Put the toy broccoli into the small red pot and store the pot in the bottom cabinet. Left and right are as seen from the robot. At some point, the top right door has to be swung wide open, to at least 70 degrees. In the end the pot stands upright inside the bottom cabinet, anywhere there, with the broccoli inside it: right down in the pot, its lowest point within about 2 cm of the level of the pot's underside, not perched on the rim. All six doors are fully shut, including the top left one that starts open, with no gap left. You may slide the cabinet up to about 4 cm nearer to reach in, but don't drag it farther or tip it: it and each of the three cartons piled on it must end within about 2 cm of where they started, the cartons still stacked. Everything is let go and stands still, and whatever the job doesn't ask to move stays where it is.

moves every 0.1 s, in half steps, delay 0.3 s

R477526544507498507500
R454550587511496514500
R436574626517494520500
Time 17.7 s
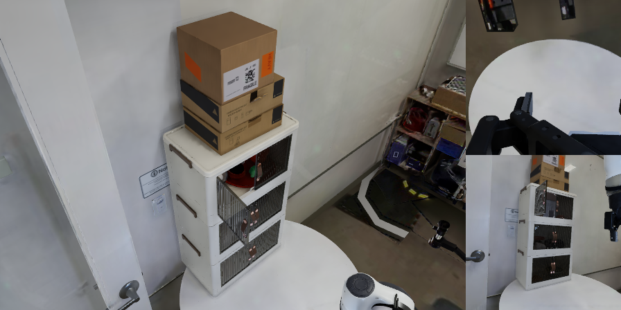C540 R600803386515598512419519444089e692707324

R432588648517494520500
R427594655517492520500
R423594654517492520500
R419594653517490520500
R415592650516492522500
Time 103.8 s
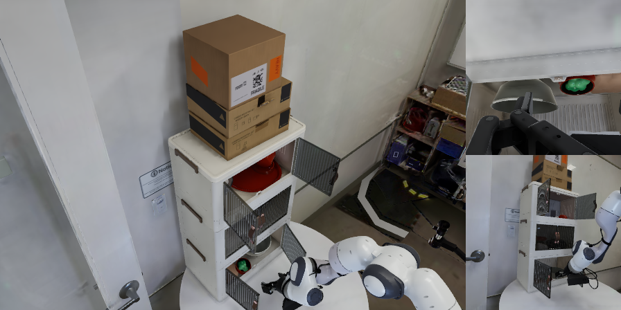C540 R547883480460566564414499448089e629750411

R658470576510506502500e618468533
R641472589510506502500e657498553
R580476591508504502500
R529486591506502501500
R456496557504496499500e528550532
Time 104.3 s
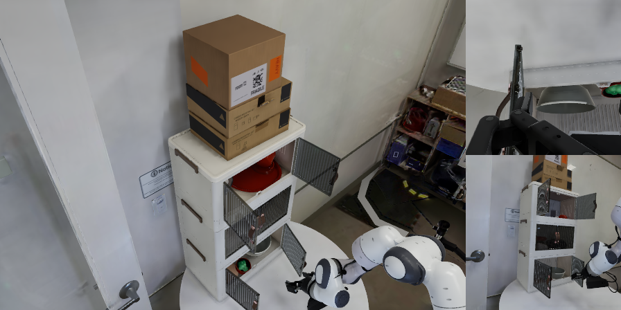C540 R575882485463564567412499452089e646743416

R396504518502490498500e483552523
R357508482500486498500
R348510466498486498500
R347510480499484496500
R347506498499484496500
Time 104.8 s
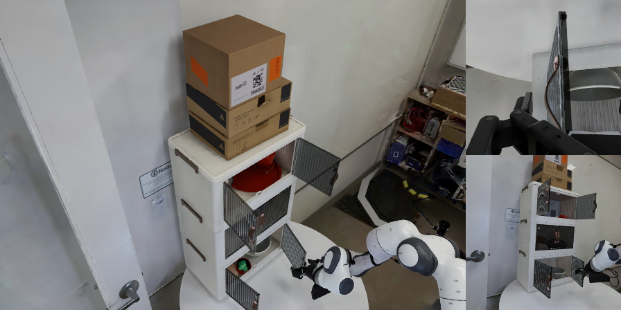C540 R578878499463561570411499454089e658748423

R354506528499482496500
R359508552499482496500
R379512568499484496500
R392514572501486496500
R417516559501488496500
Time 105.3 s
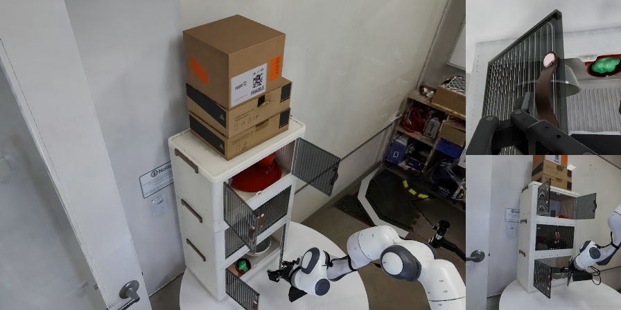C540 R549878496457561567415498447089e646757423

R436516544503490496500
R473514505502494498500
R502508470
R524502442504498499500
R539494426506502501500
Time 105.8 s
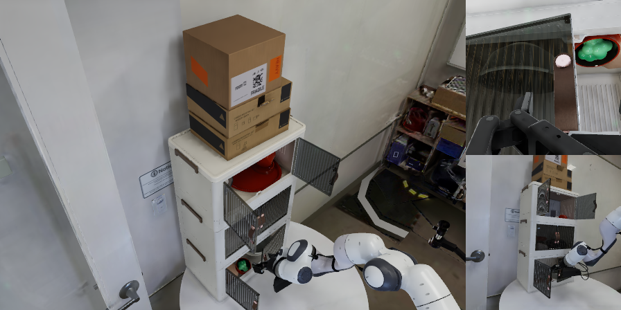C540 R533879506455561565418499443089e636771422

R564484392508504502500
R586474364510506502500
R603468339510506500500
R616462325510508500500
R615458321512506500500
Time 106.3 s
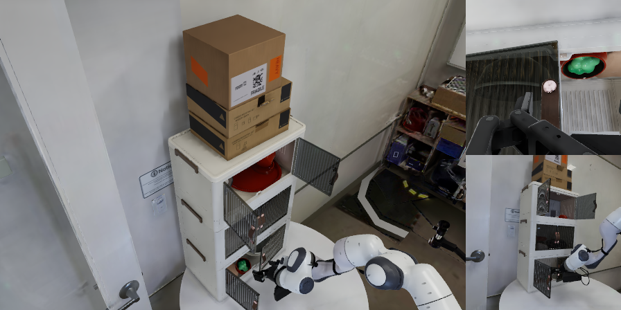C540 R535883497454559566417498444089e638768422

R608456324514506501500
R566456334514504501500
R525458344514502503500
R469460359514500503500
R430466370512502500500
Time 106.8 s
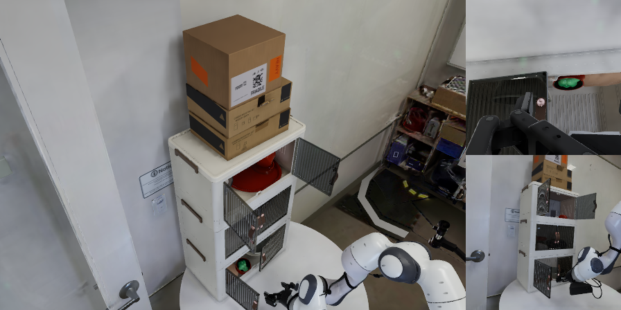C540 R548884468456556570414498448089e642753419

R412472409510502500500
R407480445511502498500
R432490515507502495500
R457502571505502493500
R515508609504498493500
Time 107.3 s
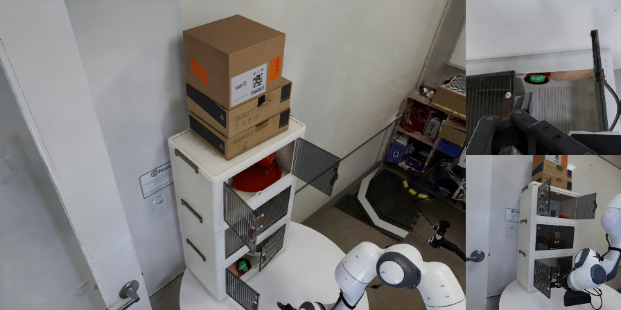C540 R537879444454551572415496448089e635749414

R564516621502494492500
R581514626500488492500
R582510630499486494500
R555504635499484496500e549508530
R528498636500484498500e533522527
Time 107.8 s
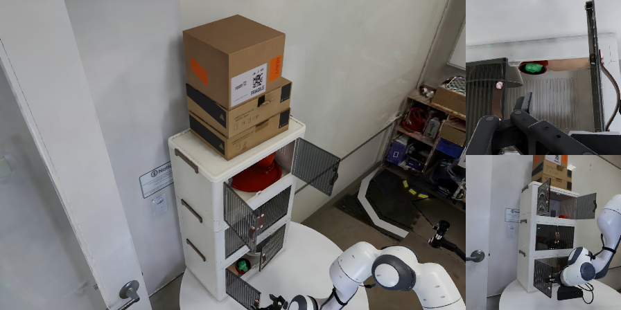C540 R533878456454549574414498448089e633752414

R494500633500482498500
R470502633500482498500
R448508628498482498500
R434514628500482498500
R438518606500486498500
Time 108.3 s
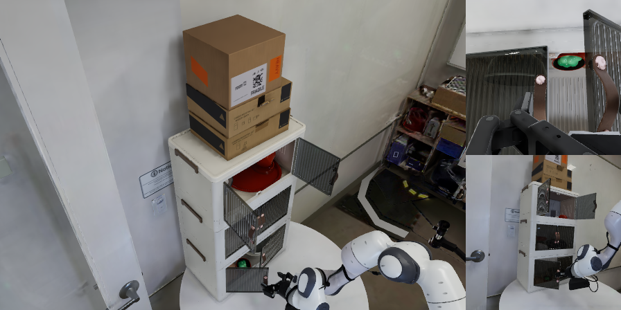C540 R543877483449550571418499442089e642755420

R446522589500490500500
R458524567500492498500
R459518551502494498500
R475508522506508501500e492538500
R492500498508522502500e496498497
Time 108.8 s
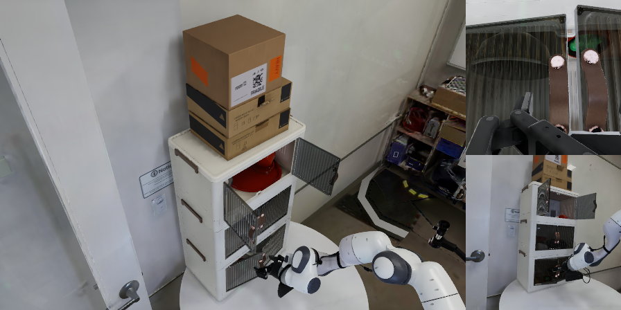C540 R534877503445550567422499437089e643770425

R498498487506520501500
R503498482505512497500
R505494485505506497500
R510492492503502495500
R509490494503502495500
